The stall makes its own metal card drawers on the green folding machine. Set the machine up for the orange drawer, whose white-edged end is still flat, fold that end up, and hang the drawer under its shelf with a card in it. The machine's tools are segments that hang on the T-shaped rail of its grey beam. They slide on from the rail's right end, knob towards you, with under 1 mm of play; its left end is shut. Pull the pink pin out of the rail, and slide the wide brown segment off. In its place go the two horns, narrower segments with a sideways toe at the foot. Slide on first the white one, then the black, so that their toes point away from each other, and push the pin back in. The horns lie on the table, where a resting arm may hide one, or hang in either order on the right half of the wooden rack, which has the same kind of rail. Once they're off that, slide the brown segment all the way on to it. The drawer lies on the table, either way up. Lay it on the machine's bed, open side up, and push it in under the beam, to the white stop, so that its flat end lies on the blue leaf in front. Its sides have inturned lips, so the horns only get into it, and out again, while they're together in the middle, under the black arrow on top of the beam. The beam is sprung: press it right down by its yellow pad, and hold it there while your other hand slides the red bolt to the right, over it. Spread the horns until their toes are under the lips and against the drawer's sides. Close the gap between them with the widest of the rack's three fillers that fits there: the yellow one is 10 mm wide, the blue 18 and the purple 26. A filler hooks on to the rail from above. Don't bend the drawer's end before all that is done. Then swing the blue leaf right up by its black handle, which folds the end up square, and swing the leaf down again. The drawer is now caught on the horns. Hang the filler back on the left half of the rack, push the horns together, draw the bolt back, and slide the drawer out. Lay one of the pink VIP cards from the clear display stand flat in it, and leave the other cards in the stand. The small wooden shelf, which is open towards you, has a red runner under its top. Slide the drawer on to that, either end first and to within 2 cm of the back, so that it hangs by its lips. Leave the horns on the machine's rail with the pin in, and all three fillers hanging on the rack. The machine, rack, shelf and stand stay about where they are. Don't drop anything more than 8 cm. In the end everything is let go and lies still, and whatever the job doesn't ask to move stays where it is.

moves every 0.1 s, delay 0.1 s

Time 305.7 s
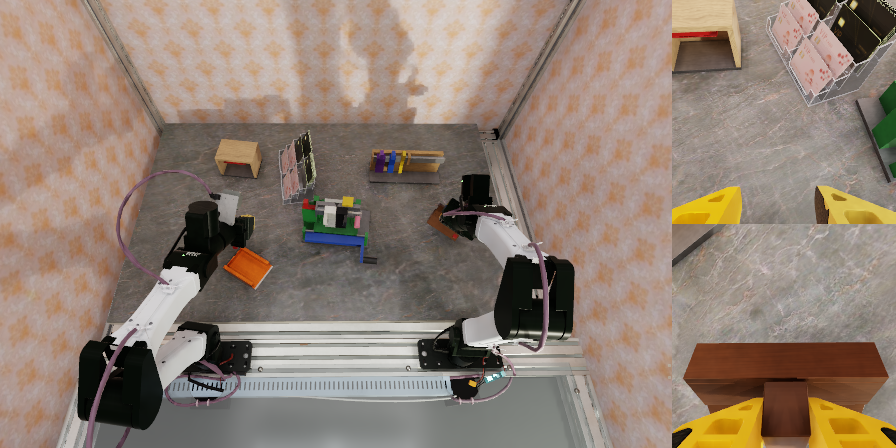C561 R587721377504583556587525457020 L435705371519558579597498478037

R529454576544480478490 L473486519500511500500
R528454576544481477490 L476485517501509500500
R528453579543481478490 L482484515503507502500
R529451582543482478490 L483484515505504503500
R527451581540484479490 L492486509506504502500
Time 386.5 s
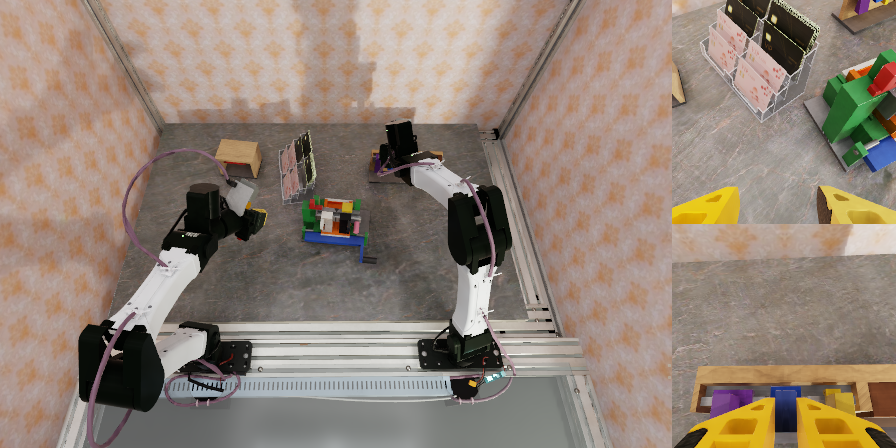C561 R547708426501564577600501498010 L450699372541558571586502449038

R503491463495503498500
R503499454491503497500
R499492454488503496500
R497485455486502495500
R494471458486502495500
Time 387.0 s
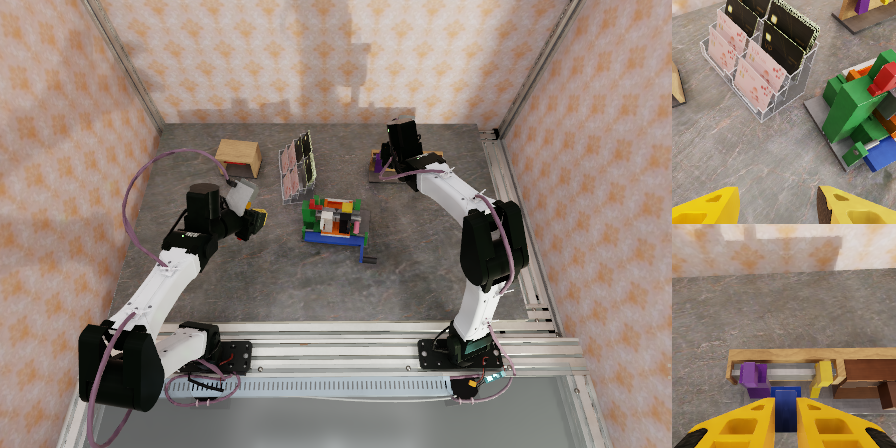C561 R545695415501563578600500498010 L450699372541558571586502449038

R492458460488502495500
R490451458490503496500
R489453455490503496500
R485462450491503495500
R482469448491503495500
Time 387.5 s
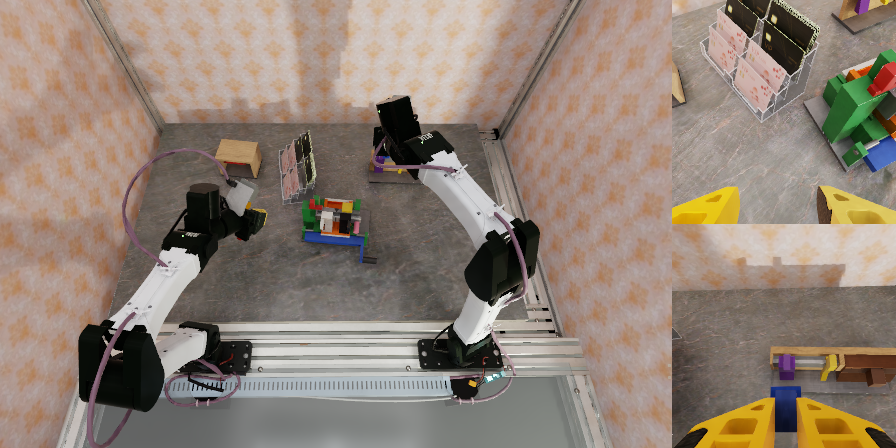C561 R534665402498561579600502501010 L450699372541558571586502449038

R477481445492502496500
R473487446494502497500
R471505446495503498500
R469516449497503499500
R468531454499503502500
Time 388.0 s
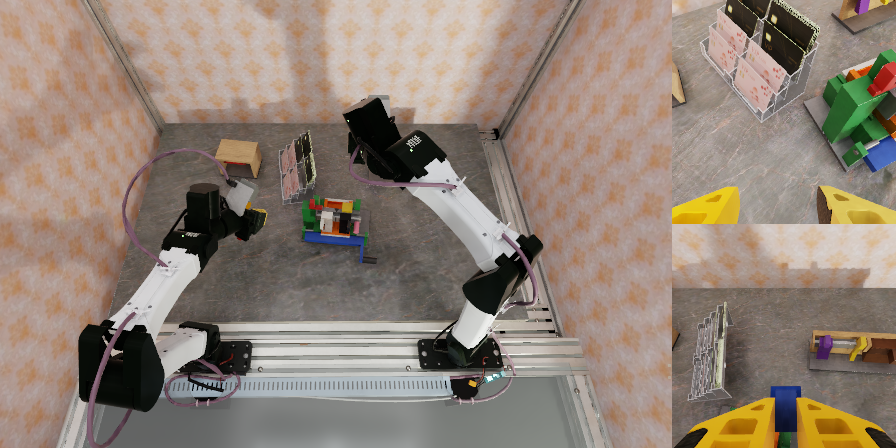C561 R518656385491560580600505507010 L450699372541558571586502449038

R467543459500503503500
R470555467500503504500
R471560472501503504500
R477565476500503503500
R481566478500503502500
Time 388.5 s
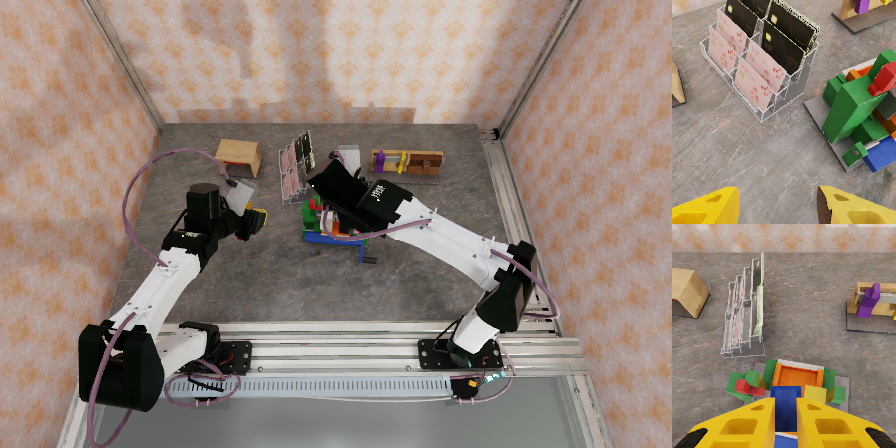C561 R504677368487561578599507512010 L450699372541558571586502449038

R485562483500502501500
R488559486499500499500
R494549498499498497500
R500543507498496496500
R509535510496497493500
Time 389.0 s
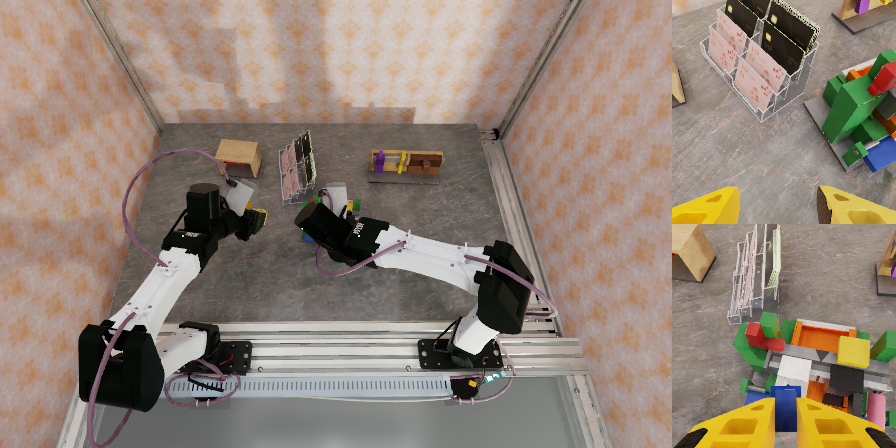C561 R499694362482561577598509516010 L450699372541558571586502449038

R517531508495498490500
R515525505495499490500
R511524500495499491500
R507522497495499492500
R507522497495500493500
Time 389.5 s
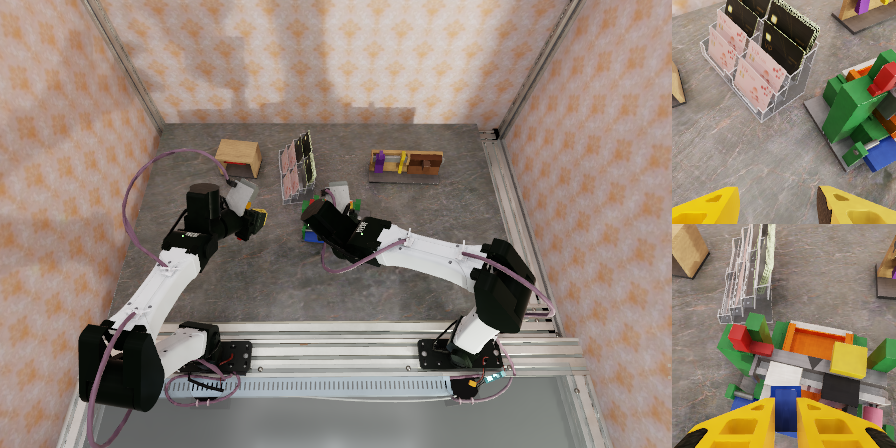C561 R502696365483562577598506517010 L450699372541558571586502449038

R507521497495500493500
R508521497495500493500
R507521497495500493500
R507520497496500493500
R506517497496500494500
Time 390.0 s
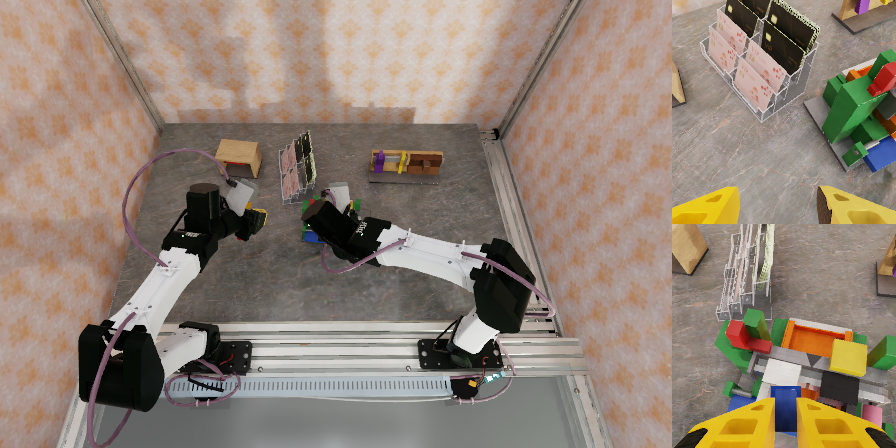C561 R502698365484563576598505517010 L450699372541558571586502449038

R505513498497500495500
R504507499498500497500
R502502499
hold
hold
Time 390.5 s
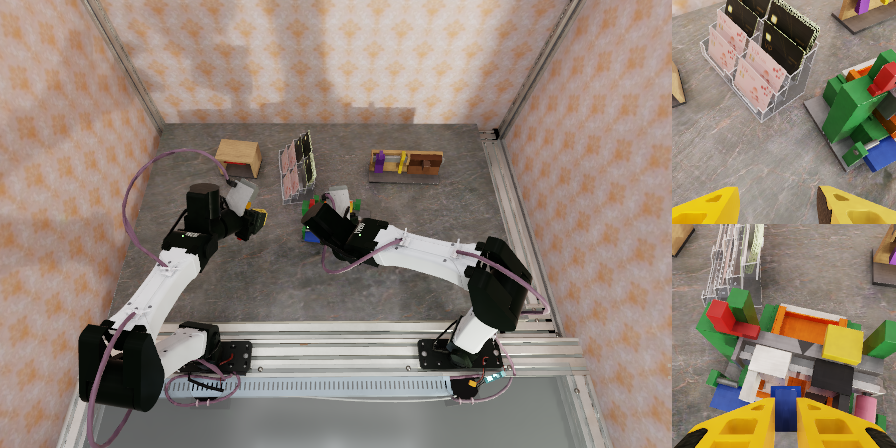C561 R504701365487566574599501517010 L450699372541558571586502449038

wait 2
R499499505500501501500
R499499508501502501500
R499499509
R498498510501502501500
R497495511501502502500
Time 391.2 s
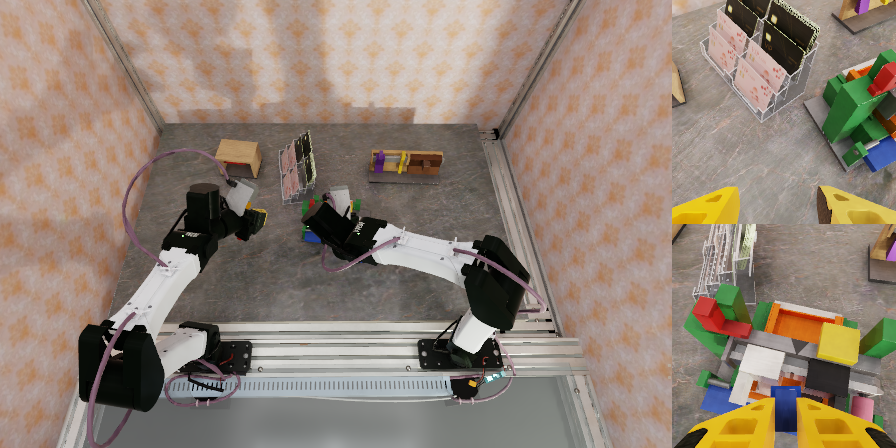C561 R505703366489567573599500515010 L450699372541558571586502449038

R496493511502502502500
R496491511502502503500
R496491511502502503500
R496490510502502503500
R495489508502501503500
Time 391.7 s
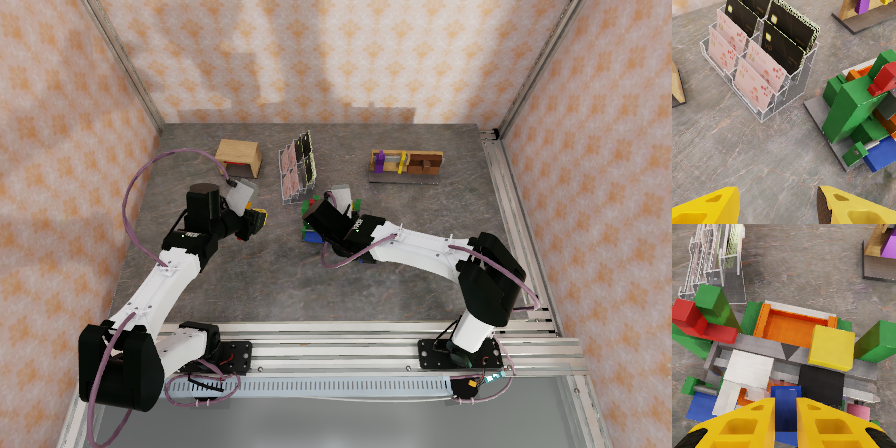C561 R506705368492568573599498513010 L450699372541558571586502449038

R494489506502501503500
R494489506503501503500
R494489506503501503500
R494489506503501503500
R495489505502501503500
R496491504502501503500
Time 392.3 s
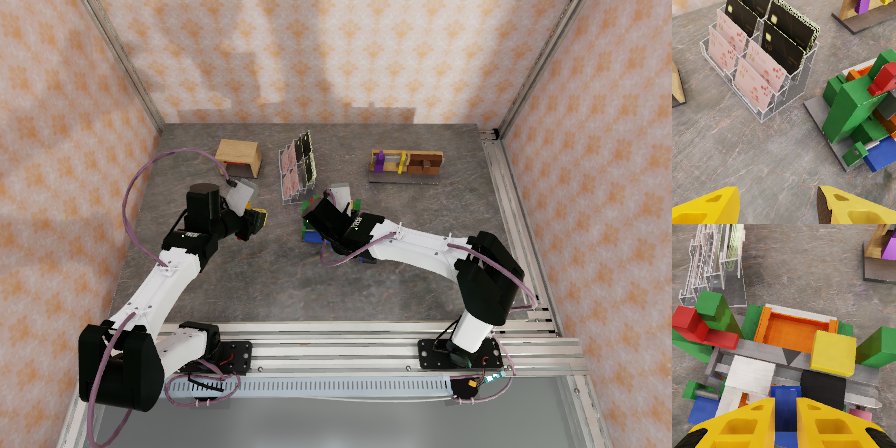C561 R505704369491568573599499513010 L450699372541558571586502449038

R498494503
R500498502
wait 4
R501497500502500501500
R502495500502499503500
R504496499502498503500
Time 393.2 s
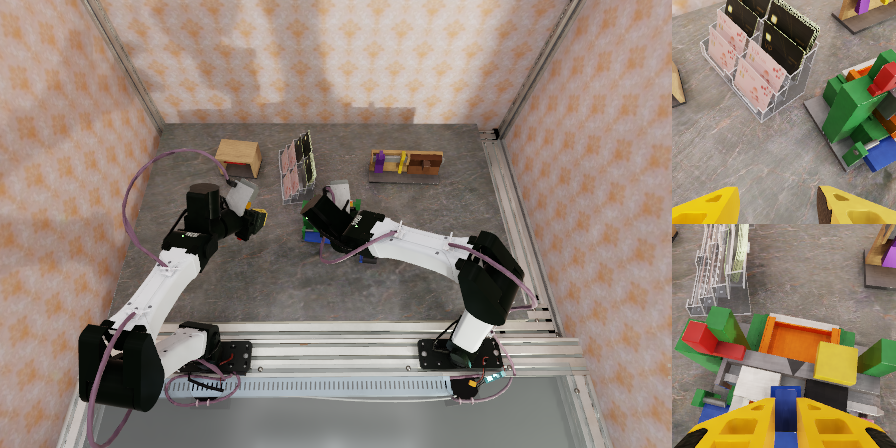C561 R504702370490566574599501513010 L450699372541558571586502449038

R505497498502498502500
R507496498502498502500
R507493499502498503500
R510494498501500501500
R512497498500502499500
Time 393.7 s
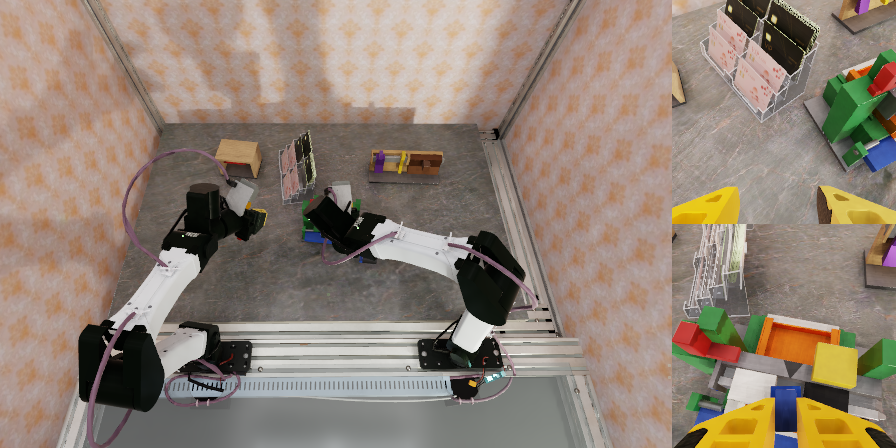C561 R505704370490565575599502512010 L450699372541558571586502449038

R514499498499504497500
R517500499499506496500
R516500497500510495500
R515501496500513494500
R513502496500515493500
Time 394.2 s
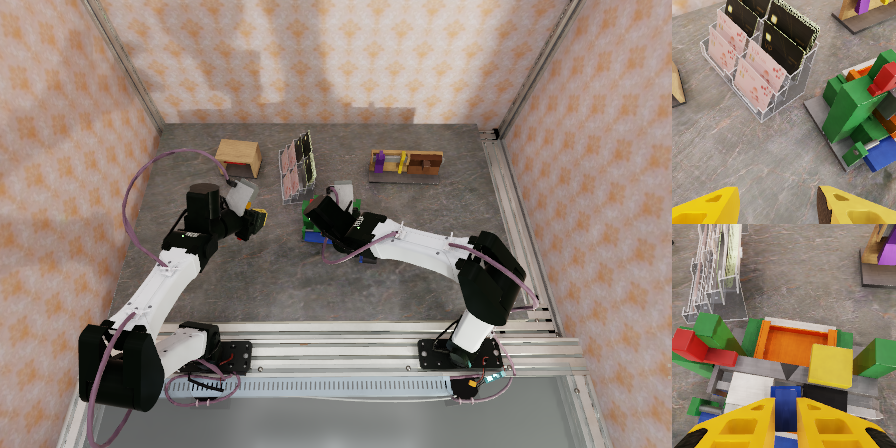C561 R506703371493565576600504506010 L450699372541558571586502449038

R512505496499516493500
R510504498499513495500
R507503498499509496500
R504502498500506498500
R502501499500504498500
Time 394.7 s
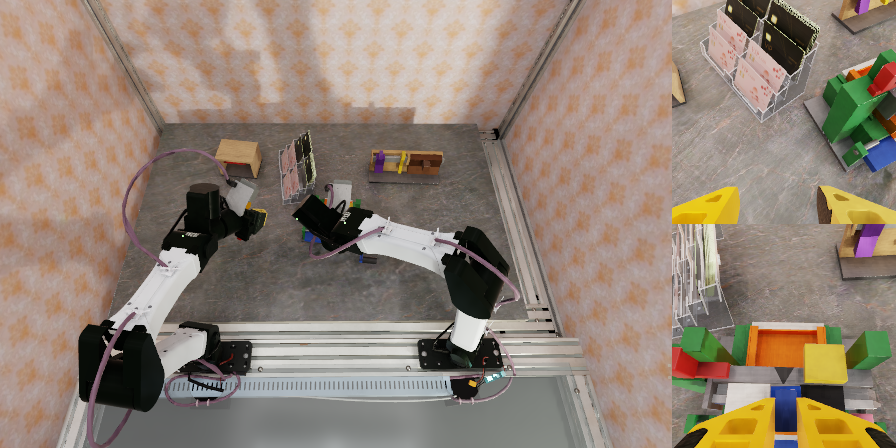C561 R505703371503566575600503494010 L450699372541558571586502449038

R499501500501503499500
R499500500
hold
hold
hold
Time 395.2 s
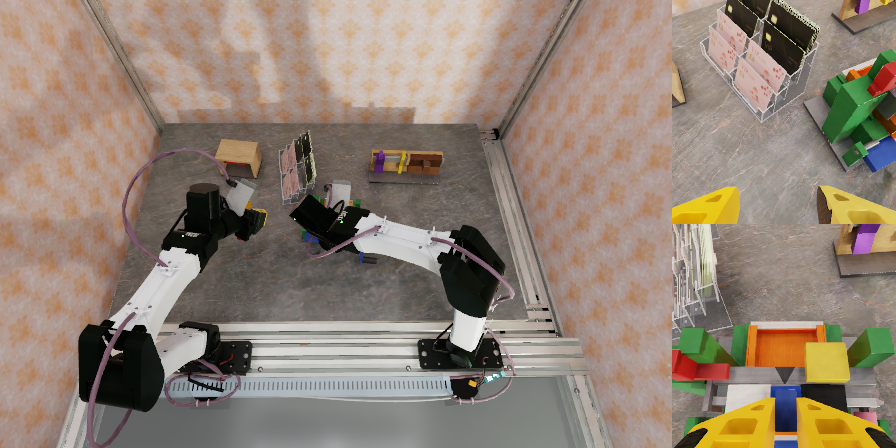C561 R505704371504566575600503492010 L450699372541558571586502449038

hold
hold
hold
hold
hold
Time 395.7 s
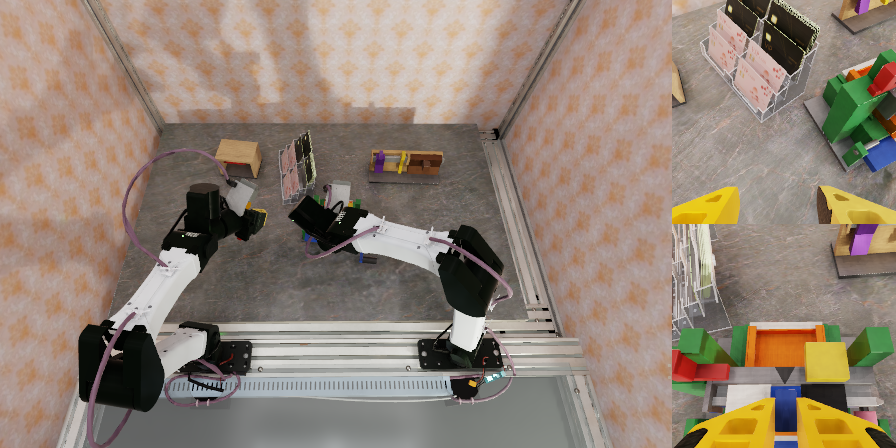C561 R505704371505565576600502491010 L450699372541558571586502449038

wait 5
R499502504500501502500
R497504507501501504500
R497504507501501504500
R497507507501501504500
R496510506502501504500
R496510506502501504500
R498511505501501503500
R499513503501501502500
R500515501500501501500
R501516500
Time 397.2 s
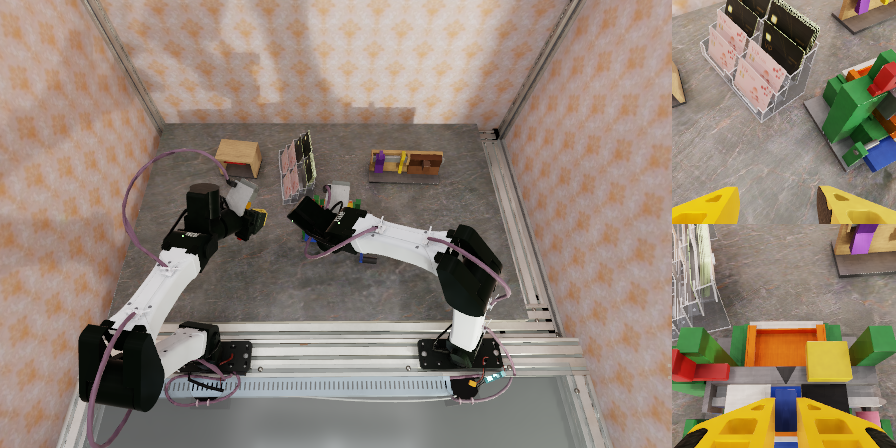C561 R505705371506565576600502491010 L450699372541558571586502449038

R501514500
R501513500
R501512500
R501512500
R501512500
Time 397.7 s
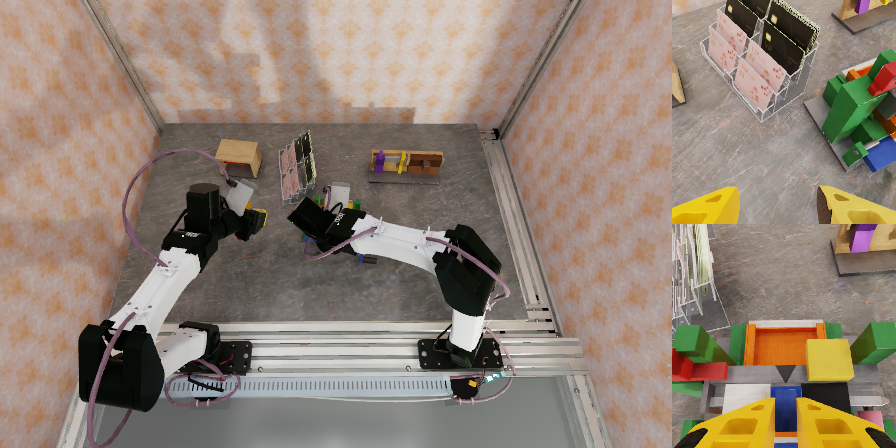C561 R505706371506565576600502490010 L450699372541558571586502449038

R501510500
R501506500
R500503500
R500502500
hold
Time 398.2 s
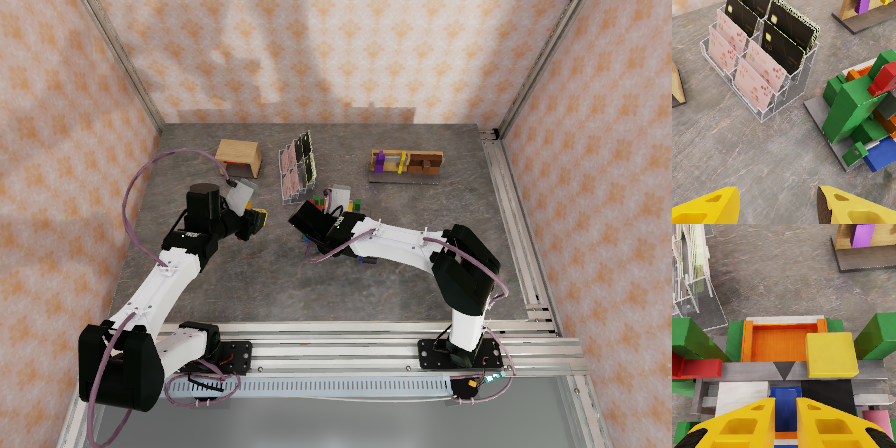C561 R505708371506565576599503490010 L450699372541558571586502449038

hold
R501501500499499499514
R500501500499499499512
R501502499499499499507
R500502497
R500502496
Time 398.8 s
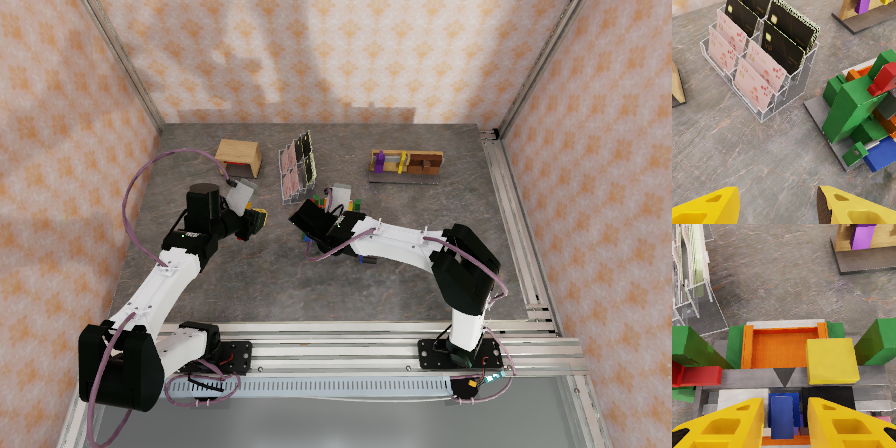C561 R505708372506564577599504489022 L450699372541558571586502449038

R500502497
R500502497
R500502497
R500502497
R501502497
R501502498
R501502498
R501501498
R501501498
R501501499
hold
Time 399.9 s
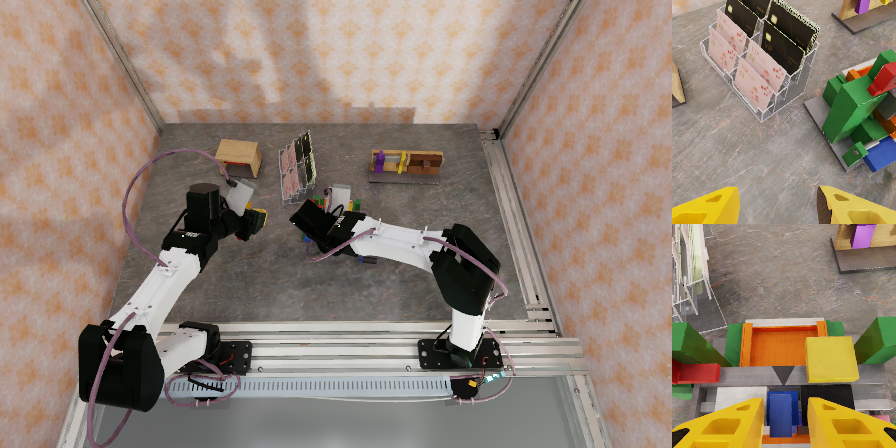C561 R505708371506565576599503490022 L450699372541558571586502449038

hold
hold
R505491494499500498500 L508499503502510499500
R509483489497500496500 L517498505505520498500
R507474488498497495500 L521503506504528498507
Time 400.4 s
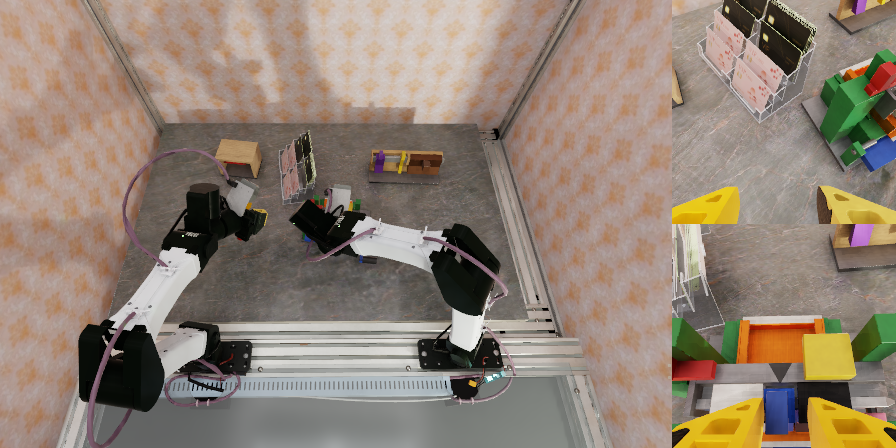C561 R507709370508566574599499490022 L452700372545558568583501444038

R500464488500494497500 L522504507504533498507
R498463488502486496500 L522503506503535497507
R496463488503479497500 L521505503502535497500
R501467487504474494500 L520508499500535497505
R505474486504472491500 L519511496499535496500
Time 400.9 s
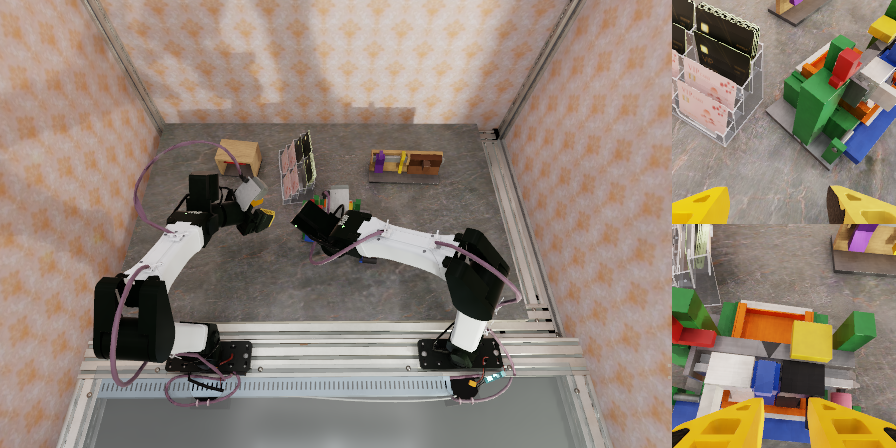C561 R509703365503568573599488507022 L458704377567557548558500419049

R504479488506471490506 L518511495498535496505
R503480489507471491506 L517511493497534495500
R503482490509471491506 L518509492496534495505
R503482490510472491500 L518509490495533495500
R503484491511472492500 L518509490495531495500
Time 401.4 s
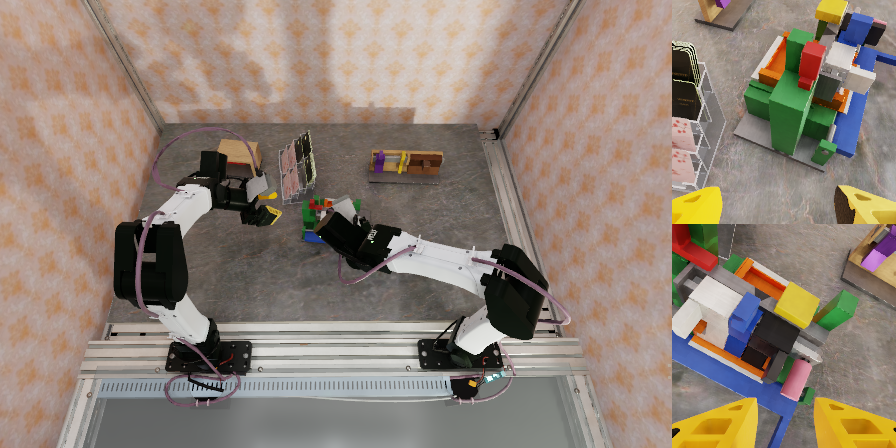C561 R517704359493569572585467540030 L464708383580557519523501403057

R503485491512472492500 L518509489495529495500
R503487491513472492500 L519509490495525495505
R501488490513472492500 L520509493496522495505
R500489491514472493506 L520510494497516495500
R500490491515472493506 L521510496497511495500
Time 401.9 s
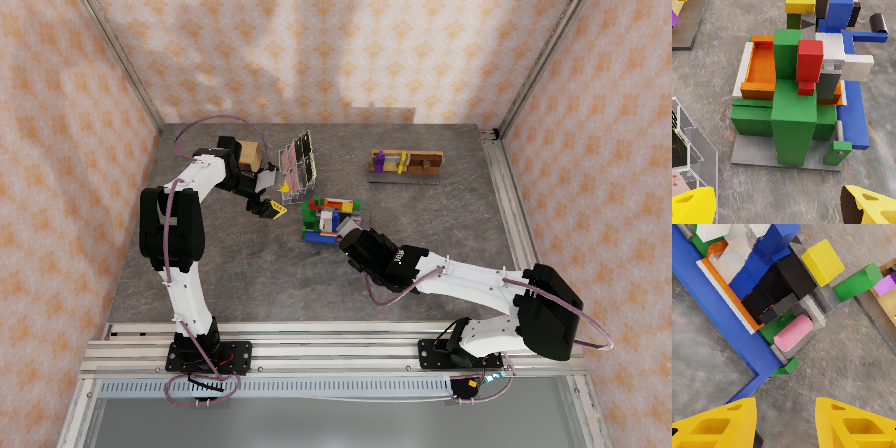C561 R524708353483568571558448563032 L470712389582557499495506400061

R500492491517472494506 L518507490495507495500
R499492491518472494500 L515503488493504496500
R497494492519473495500 L511502489493503496500
R496494493520474495500 L508502491493502496500
R495496495520476497500 L506502491493501496500
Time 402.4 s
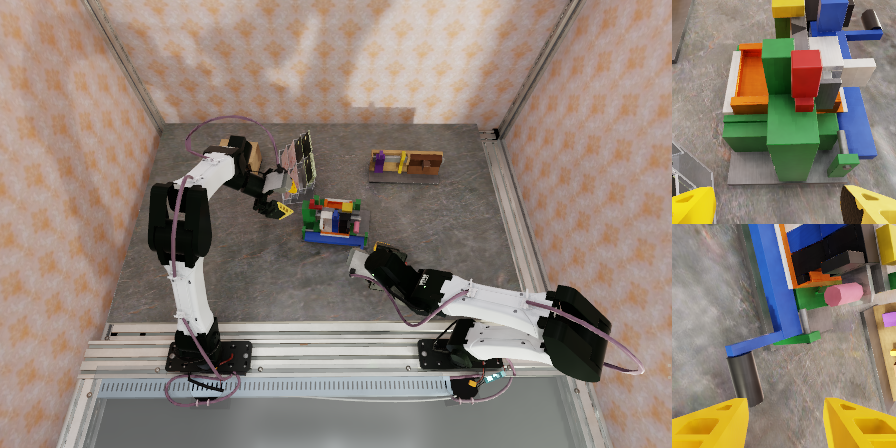C561 R530716346473565571522432570038 L474713388582557496490507401061

R494496496519478499500 L506502492493501496500
R491498501515484502500 L506502492493501496500
R489500505512490505500 L506502492493501496500
R490499509508496507500 L505503492493501497500
R494500509505501506500 L503503493494501498500
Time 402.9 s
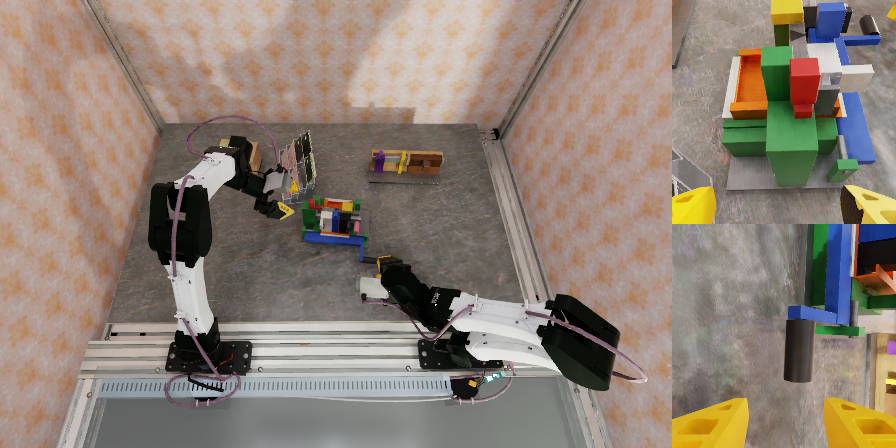C561 R534726343468563571499425566038 L475713387584554495490506401061

R492491509505502508500 L501503494495500499500
R489485509506501510500 L500501496497500499500
R489483509506501510500 L500500497
R490483508505501509500 L500500498
R491484507505501509500
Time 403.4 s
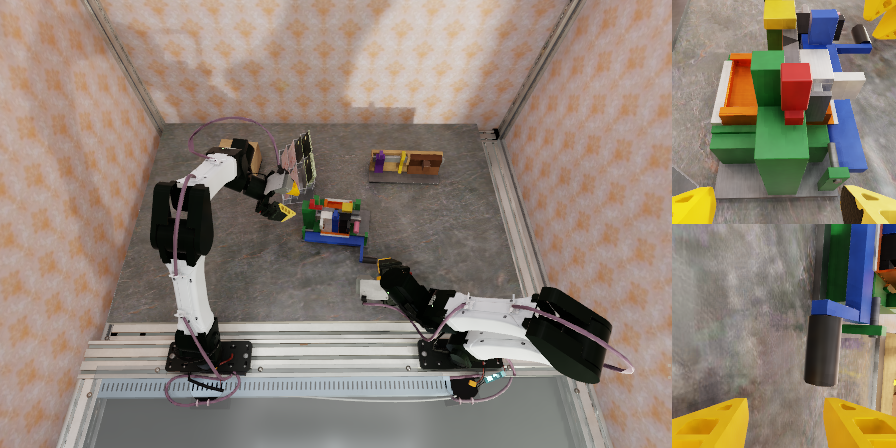C561 R534728344468563571499425566038 L476713386585553492489502401061

R491484507505501509500
R492485507505501508500
R494487506504501507500
R496491504502501505500
R498494502501501503500
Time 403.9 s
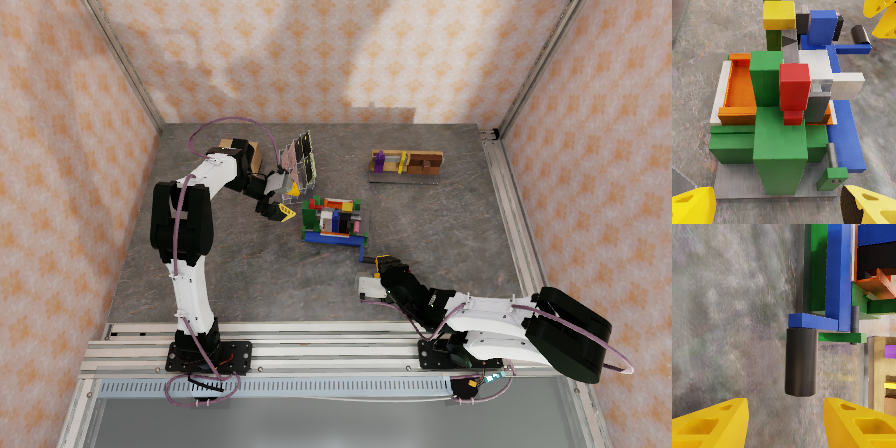C561 R532725345465558573503423563038 L476713386585553492489502401061

R498496501
R499497500
R499498500
hold
hold
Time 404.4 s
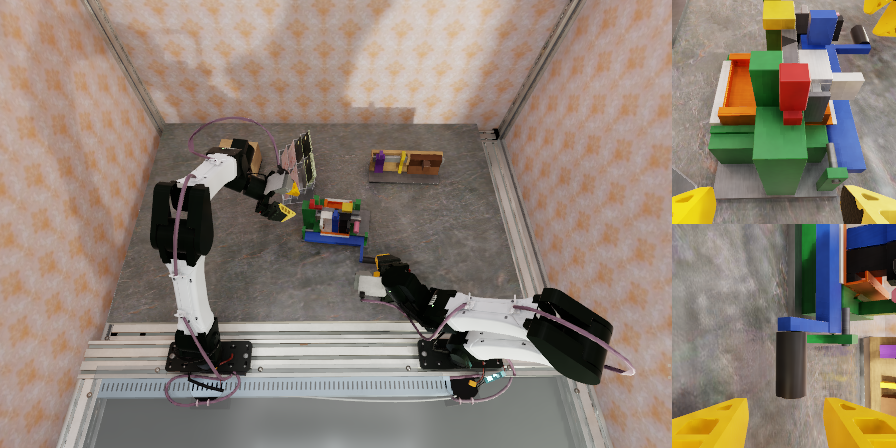C561 R532724345464557574505422563038 L476713386585553492489502401061

hold
hold
hold
R495497505502499502500 L504502503502499501500
R490495511503499504500 L509504505504499501500
R487498515503498504500 L514507505504498502500
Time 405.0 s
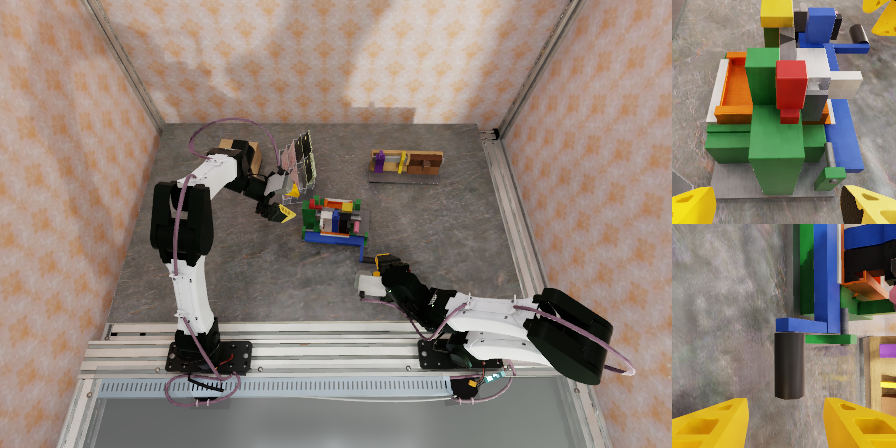C561 R531724346464556575507422562038 L476715385585553491489501401061

R485502518503498502500 L517507506505498502500
R484502517503497502493 L516506506505498502494
R484501516503496502493 L514503508505498502494
R487498511502496502500 L508499510506498501500
R488499510502496502495 L506499508505498501500
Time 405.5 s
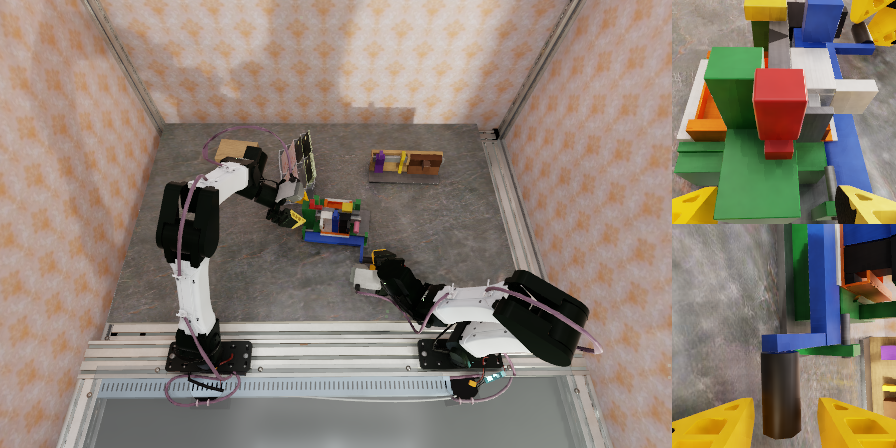C561 R530727351466556576508422561032 L483719383584553490489499401056

R489501509501496501495 L505500506504498501500
R490504509501497500500 L506501504503499501500
R491503507501497500495 L504498505504499501500
R493505505500497499495 L502497507504499501500
R495506505500497499500 L500497507504498501500
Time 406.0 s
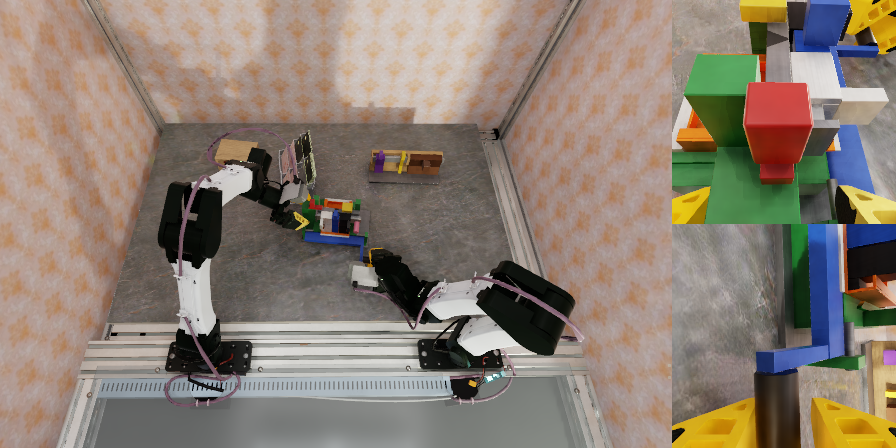C561 R528729353465556575508422562023 L485721382584553490489498401056

R496506505499497498500 L500496508504499501500
R496505503500497499500 L500496507504499501500
R495503502500497499500 L500496508505499501500
R495503501500497499500 L500496507504499501500
R495503501500497499500 L500496506504499501500
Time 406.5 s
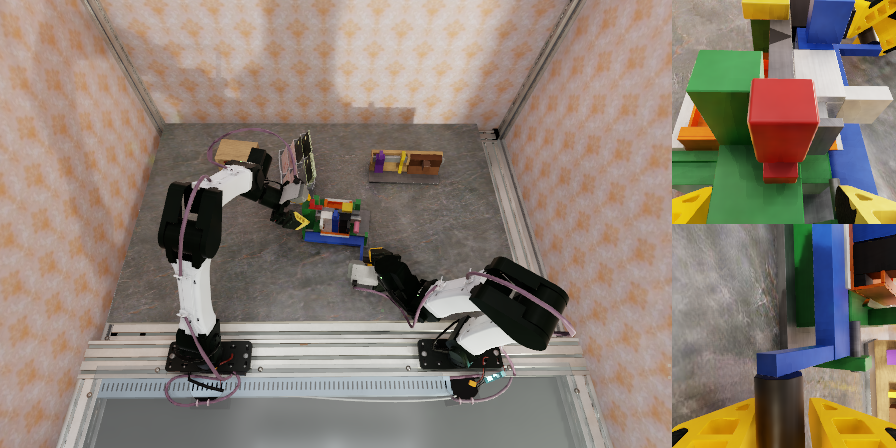C561 R529730354466556575508422562023 L485721383584554491490499401056

R495503501500497499500 L500495504503499500500
R495503500500497499500 L500495503
R496502500500497499500 L500495502
R497500500 L500495501
R498499501 L500496500
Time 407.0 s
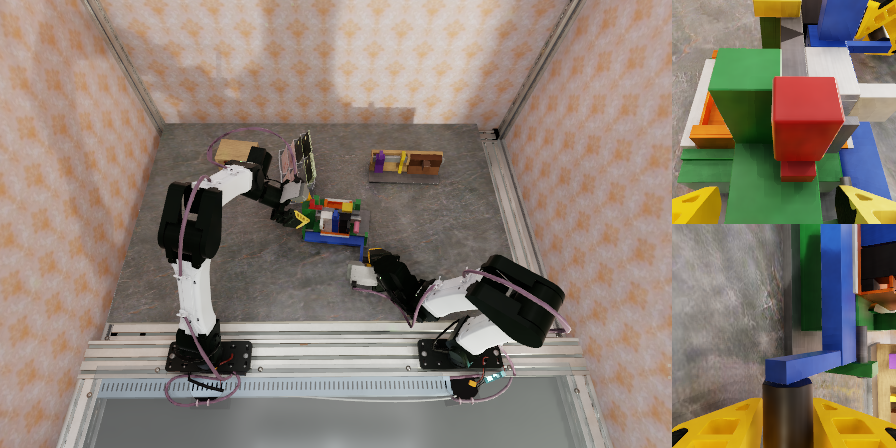C561 R528730354465556575506422562023 L485721384584554493490501400056

R499500501 L500497500
hold
hold
hold
L500501499500500500460
